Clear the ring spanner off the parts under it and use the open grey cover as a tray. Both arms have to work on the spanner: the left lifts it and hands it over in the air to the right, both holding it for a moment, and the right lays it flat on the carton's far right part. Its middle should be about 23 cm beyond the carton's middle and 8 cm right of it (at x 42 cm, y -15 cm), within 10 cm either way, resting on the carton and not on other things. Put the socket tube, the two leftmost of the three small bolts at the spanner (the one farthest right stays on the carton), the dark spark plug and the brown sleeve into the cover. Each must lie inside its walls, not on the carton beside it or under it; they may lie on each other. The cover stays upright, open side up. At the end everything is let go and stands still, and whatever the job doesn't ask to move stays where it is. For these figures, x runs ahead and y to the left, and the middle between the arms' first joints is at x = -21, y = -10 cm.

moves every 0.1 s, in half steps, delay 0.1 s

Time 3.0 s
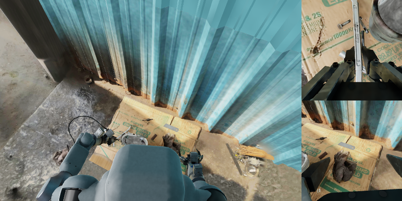C562 R561809334496557582600499506102e578735188 L446862364548582530565489425014e398755263

L500500502500500500486
L500500502500500500486
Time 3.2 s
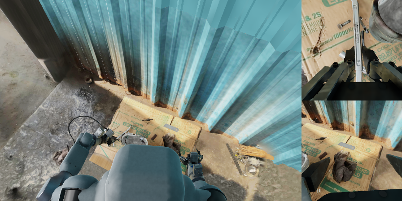C562 R561809334496557582600499506102e578735188 L446862364548582530565489425014e398755263

R465512526494480498460 L500466502
R432526551490458498460 L500434502
